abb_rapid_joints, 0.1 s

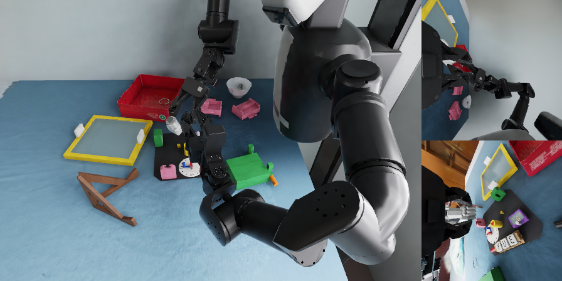R joints -142 -23 155 -135 68 9 22, 422 0 142, 48 52 -71, -83 53 -17, 46. L joints 98 103 58 -118 60 -44 -22, 364 71 244, 26 -96 13, -96 -27 -9, 24. Camera 315 703 724, -1 -73 -68, -100 1 0
T_ROB_R: MoveAbsJ [-141.7,-22.6,154.5,-134.7,67.5,9.5,21.7], vmax, fine, tool0;
T_ROB_R: g_MoveTo 45.7;
T_ROB_L: MoveAbsJ [98.3,103.3,58.3,-117.5,60.2,-44.5,-21.8], vmax, fine, tool0;
T_ROB_L: g_MoveTo 24.1;

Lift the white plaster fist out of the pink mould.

T_ROB_R: MoveAbsJ [-144.0,-25.3,157.5,-131.6,76.0,9.0,11.5], vmax, fine, tool0;
T_ROB_R: g_MoveTo 0.0;
